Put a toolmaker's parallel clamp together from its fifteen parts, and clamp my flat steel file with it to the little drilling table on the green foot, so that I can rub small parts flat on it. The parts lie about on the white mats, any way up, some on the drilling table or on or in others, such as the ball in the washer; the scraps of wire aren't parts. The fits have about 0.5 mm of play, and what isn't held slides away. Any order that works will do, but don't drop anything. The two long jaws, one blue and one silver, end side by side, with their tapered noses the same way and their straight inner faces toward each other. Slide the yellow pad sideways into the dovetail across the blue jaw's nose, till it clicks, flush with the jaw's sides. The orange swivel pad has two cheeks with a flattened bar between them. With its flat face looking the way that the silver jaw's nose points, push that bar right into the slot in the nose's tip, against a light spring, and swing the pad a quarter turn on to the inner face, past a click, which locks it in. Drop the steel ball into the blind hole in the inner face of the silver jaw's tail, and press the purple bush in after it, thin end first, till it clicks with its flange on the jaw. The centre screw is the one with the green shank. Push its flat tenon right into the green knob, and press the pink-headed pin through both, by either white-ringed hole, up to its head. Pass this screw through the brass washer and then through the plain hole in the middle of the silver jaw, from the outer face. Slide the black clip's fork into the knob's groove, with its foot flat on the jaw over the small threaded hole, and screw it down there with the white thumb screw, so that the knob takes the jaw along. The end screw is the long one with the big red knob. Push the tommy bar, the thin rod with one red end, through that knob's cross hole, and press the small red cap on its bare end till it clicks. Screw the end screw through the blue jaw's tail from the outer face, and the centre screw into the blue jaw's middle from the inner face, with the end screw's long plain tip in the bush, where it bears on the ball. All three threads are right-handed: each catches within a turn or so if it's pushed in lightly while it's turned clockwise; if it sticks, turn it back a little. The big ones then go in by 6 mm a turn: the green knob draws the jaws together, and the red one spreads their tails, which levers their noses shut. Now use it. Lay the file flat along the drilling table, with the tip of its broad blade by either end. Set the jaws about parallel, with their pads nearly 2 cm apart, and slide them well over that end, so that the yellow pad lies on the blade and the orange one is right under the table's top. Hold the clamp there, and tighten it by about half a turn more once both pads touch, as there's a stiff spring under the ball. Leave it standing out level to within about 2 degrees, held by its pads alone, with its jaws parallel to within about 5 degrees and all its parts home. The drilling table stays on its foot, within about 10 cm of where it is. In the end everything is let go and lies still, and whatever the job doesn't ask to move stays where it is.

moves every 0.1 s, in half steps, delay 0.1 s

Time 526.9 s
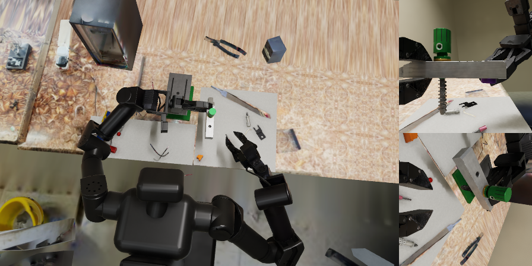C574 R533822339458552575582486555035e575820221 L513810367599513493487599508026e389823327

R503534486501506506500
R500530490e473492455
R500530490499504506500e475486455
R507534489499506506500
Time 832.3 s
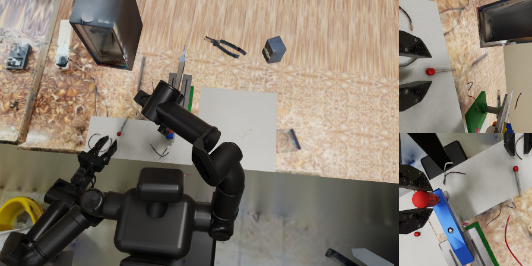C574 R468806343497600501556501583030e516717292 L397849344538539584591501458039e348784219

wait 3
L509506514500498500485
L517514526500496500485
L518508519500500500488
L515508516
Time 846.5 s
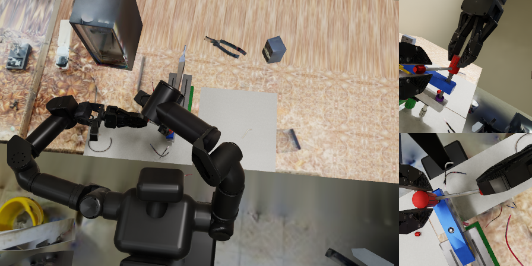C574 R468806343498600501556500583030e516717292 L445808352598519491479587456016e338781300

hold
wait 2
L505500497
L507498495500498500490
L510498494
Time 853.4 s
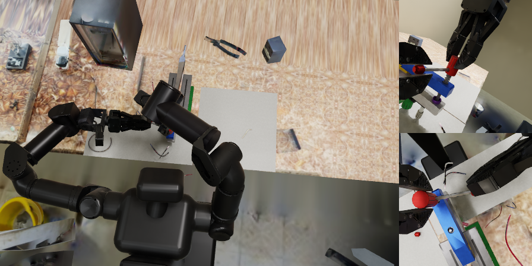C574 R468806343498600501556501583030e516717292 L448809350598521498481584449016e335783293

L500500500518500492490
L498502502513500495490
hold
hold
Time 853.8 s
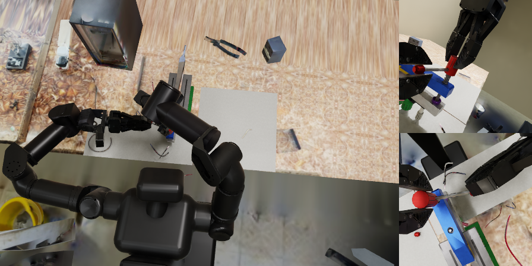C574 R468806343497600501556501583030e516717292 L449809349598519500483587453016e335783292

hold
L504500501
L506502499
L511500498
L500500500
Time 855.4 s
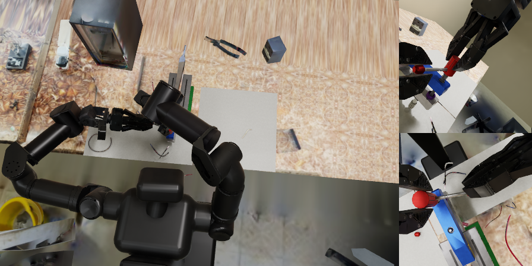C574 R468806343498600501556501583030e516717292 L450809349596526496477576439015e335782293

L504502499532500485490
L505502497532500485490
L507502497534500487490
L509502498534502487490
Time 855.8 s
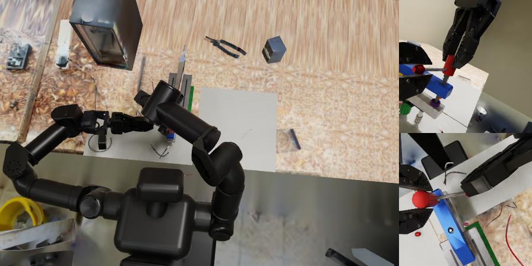C574 R468806343498600501556500583030e516717292 L451809348599516501486591461016e336783293

L509502496534502485490
L509500496502502498490
R496500501 L512498494473502510490
R496500501 L512498492466502513490
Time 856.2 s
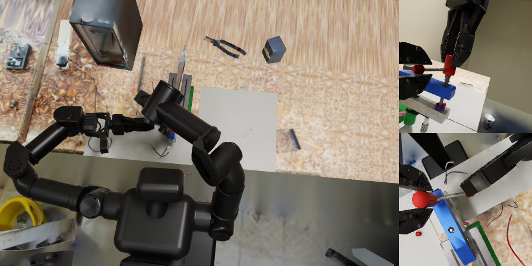C574 R469806343498600501556500583030e516717292 L452809349599512503489595470016e336783294

R494500501 L512498491466502513490
R492500500 L500500500500500500490
R492500500 L500500500500500500490
R492500500 L500500500489500504490
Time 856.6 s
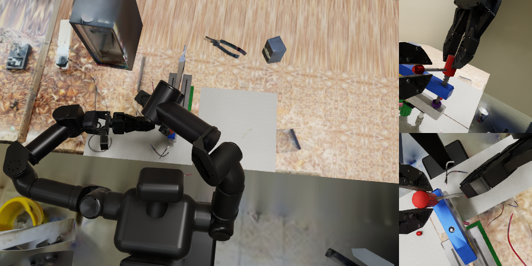C574 R469806343498600501556500583030e516717292 L452809349598517501485589458016e336783294

R494500499
R494500499
R494500501
R494500501 L500498498491500502490
R494500499 L501498496482502506490
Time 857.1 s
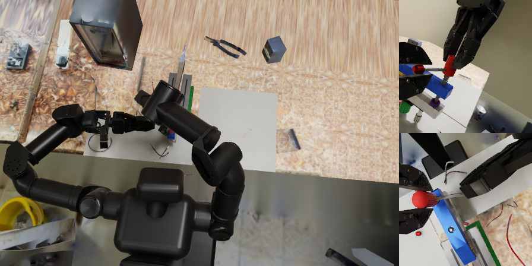C574 R469806343498600501556500583030e516717292 L452809349598519501483587454016e336783293

R496500499 L501498494480502508490
L502496492482502506490
L504496493475502509490
L504496493468502513490
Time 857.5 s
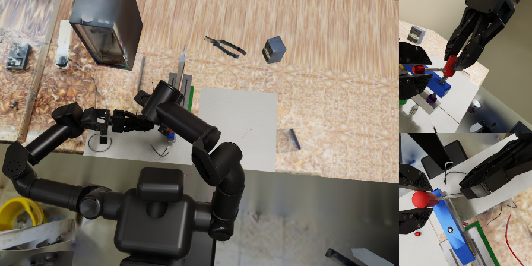C574 R468806343498600501556500583030e516717292 L452809349597525497479578441016e336783293

L506496491496502501490
L509496490527502490490
L506500491532502485490
L506500493532502485490
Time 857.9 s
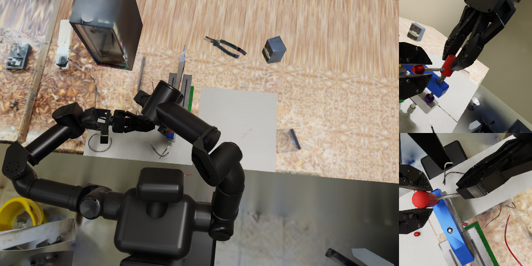C574 R468806343497600501556500583030e516717292 L453809348597524498479580444016e336782293

L508500492532502485490
L508500492532504485490
L510500490534504485490
L510502490534504485490
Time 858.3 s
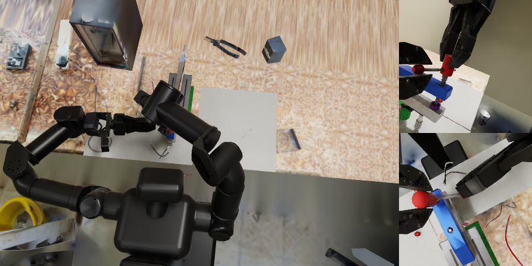C574 R468806343498600501556500583030e516717292 L453809348599513503488594467016e336783293

L500500500500500500490
L500500500500500500490
L500500500511500496490
hold
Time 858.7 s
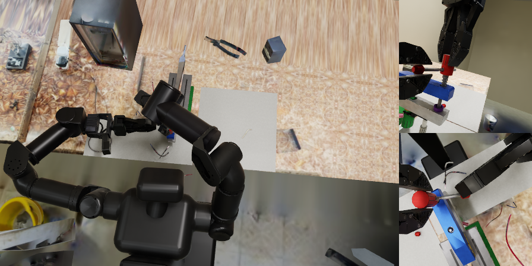C574 R468806343498600501556500583030e516717292 L454809348599510504492597476016e336783294

hold
hold
L501498496485502505490
L501496494471502510490
L504496493466502513490
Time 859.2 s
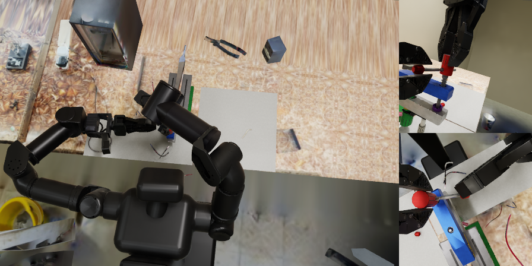C574 R468806343498600501556500583030e516717292 L454809348599512503489595469016e336783294

L506498493466502513490
L508498492466502513490
L510498490466502513490
L512496491466502515490
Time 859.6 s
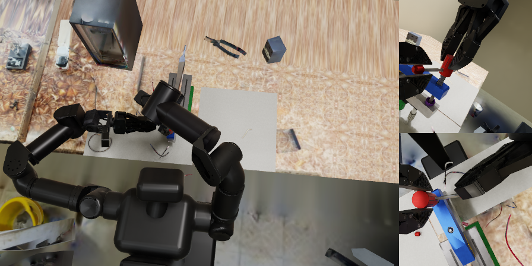C574 R468806343498600501556500583030e516717292 L454809348598522498481582446016e336782294

L512496491466502515490
L510498490498502502490
L508498492527502490490
L504500493532502485490
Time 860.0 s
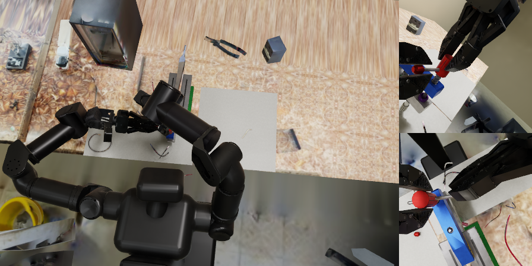C574 R468806343497600501556501583030e516717292 L456809347596526496476576439016e336782294

L503502495532500485490
L505502495532500485490
L506502493532502485490
L506502493532502485490
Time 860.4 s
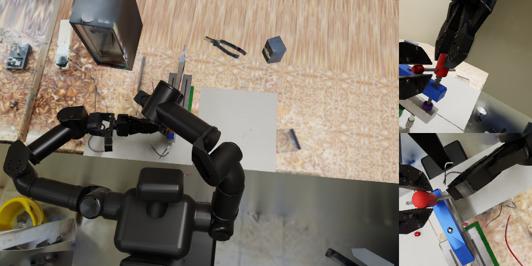C574 R468806343498600501556500583030e516717292 L457809346599516501486591460016e336783294

L508500492534502487490
L508498492504502499490
L510498492473502510490
L510496492466502513490
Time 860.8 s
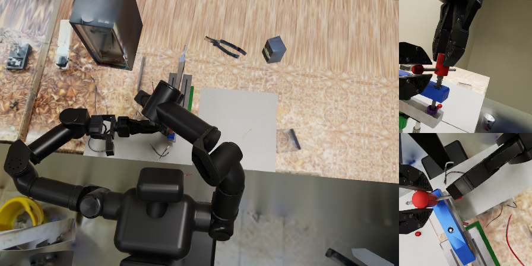C574 R468806343498600501556500583030e516717292 L458809346599512503489595469016e336783295

R496500501 L500500500500500500490
R494500501 L500500500500500500490
R494500501 L500500500489500504490
R496500499
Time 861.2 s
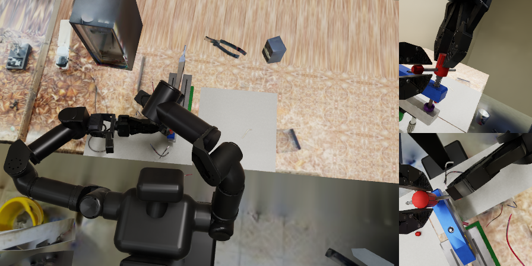C574 R469806343498600501556500583030e516717292 L458809346599516502486591461016e336783295

R496500499
R496500499
R496500499 L501500496491500504490
R496500499 L499498494482500508490
R496500499 L501498494473500510490
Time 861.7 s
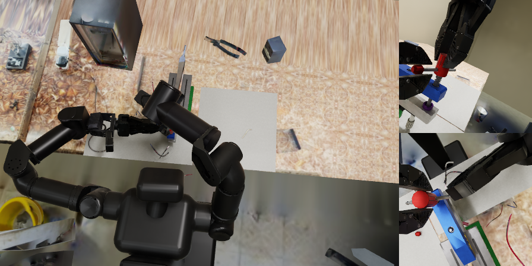C574 R468806343498600501556500583030e516717292 L458809346598519501484588456016e336782294

L503498495468500513490
L503498495470502514490
L505498495475502513490
L506498493500502502490
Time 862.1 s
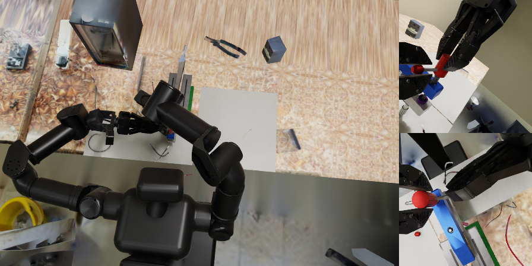C574 R468806343498600501556501583030e516717292 L458809346596527496477575438016e336782294

L504500493525502491490
L501502496530500484490
L499502496531500482490
L499502496530500484490
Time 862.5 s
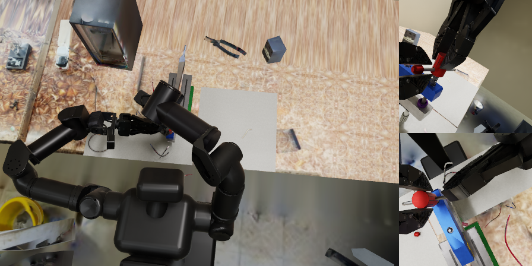C574 R468806343497600501556501583030e516717292 L459809346598522500481585451015e336782294

L499504496532500485490
L501502496528502486490
L501502496521502488490
L501502496498500502490
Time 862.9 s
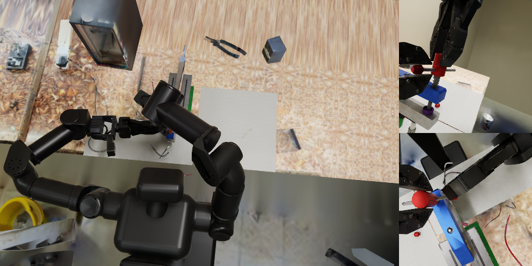C574 R468806343497600501556501583030e516717292 L459809345599511503491595472016e336783294

L503500497475500511490
L503498497470502514490
L501500496470502514490
L501500496484500507490
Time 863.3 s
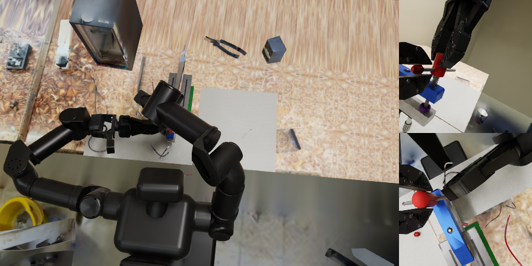C574 R468806343497600501556501583030e516717292 L459809345598518501484589457016e336783294

hold
hold
hold
hold
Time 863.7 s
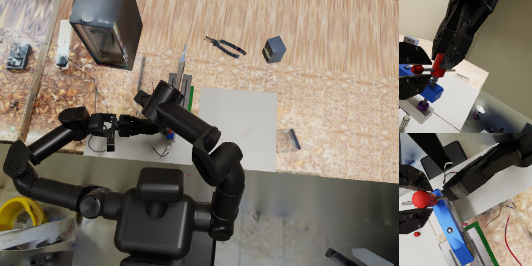C574 R468806343497600501556501583030e516717292 L459809345598519501483587454016e336783294

hold
R500500500500500500514 L500500498
R500500500500500500511 L500500500
R500500500500500500509
R505500507
R505500507
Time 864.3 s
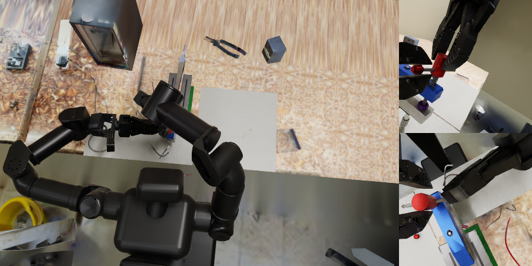C574 R467806342497600500556502583039e516717292 L459809345598519501483587453016e336783294

R505500507
R505500507
R505500507
R505500507
R505500507
R505500507
R503500505
hold
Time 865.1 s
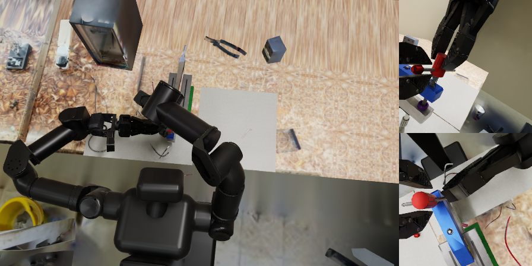C574 R468806342497600501556501583039e516717292 L459809345598519500483587453016e336782294

hold
R503456507
R506412512
R496430519506496508500
R492470525509490512500
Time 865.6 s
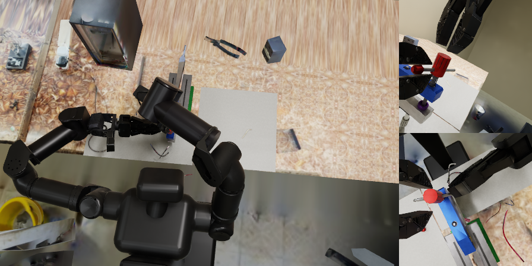C574 R469796344498600502555500583039e516717292 L459809345598519500483587453016e336782294

R502490525509488512500
R500492518508490512500e532492485
R503494521510490510500e533490481
R513494525512490509500
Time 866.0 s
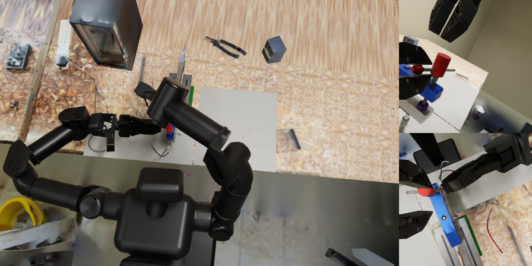C574 R468793350489599508549499587039e524717292 L459809345598519500483587453016e336782294

R512494527509490512500
R507496522508490512500
R506498520509488512500
R507500522511486513500
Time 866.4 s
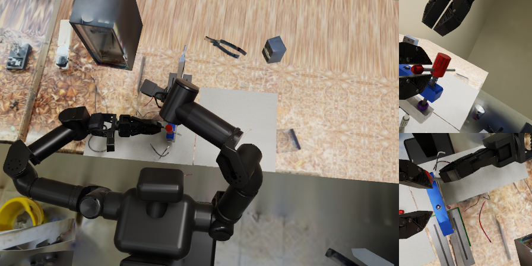C574 R470792356480597515542495590039e533718291 L459809345598519500483587453016e336782294

R509500523511488515500
R507502514506492512500
R509502516506490512500
R508502520509486514500
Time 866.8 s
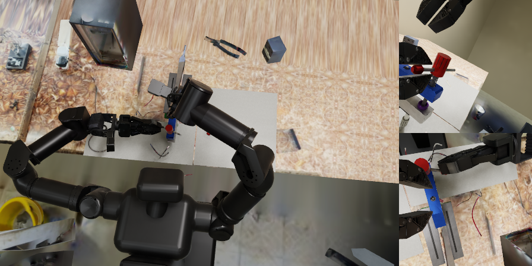C574 R471792360471593520536491593039e543722291 L459809345598519500483587453016e336782294

R512504521511486517500
R508504510506492512500
R510506509504492511500
R511506517509488514500
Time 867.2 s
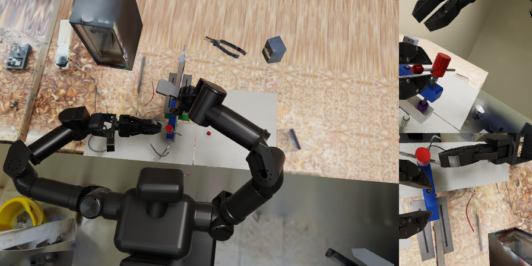C574 R473792365461589523529488595039e553727291 L459809345598519500483587453016e336782294

R516510520508488518500
R512510509504492511500
R514512509504494511500
R513512513507490514500
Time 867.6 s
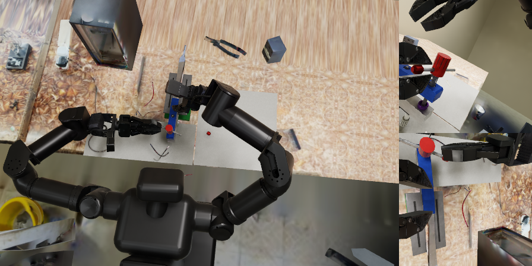C574 R475793368451583526523484596039e561733291 L459809345598519500483587453016e336782294

R523518516506490518500
R517516508503492513500
R517518506502496511500
R517518506503494513500
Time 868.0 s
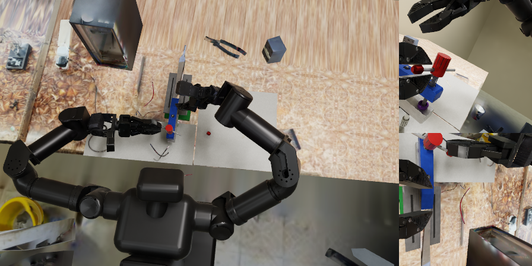C574 R478795371441576526518481596039e569740290 L459809345598519500483587453016e336782294

R525522508503494515500
R525524508503494515500
R518520504501496513500
R517522498500500510500
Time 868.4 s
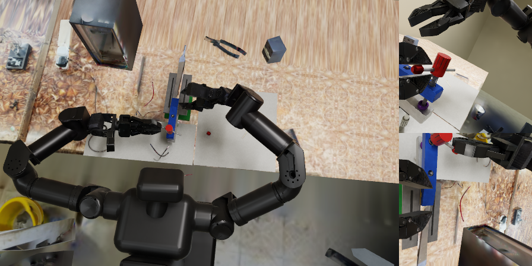C574 R481798373433569526516479597039e575748288 L459809345598519500483587453016e336782294

R517524496500500508500
R521526497500500510500
R521526497498500510500
R523526497498502510500
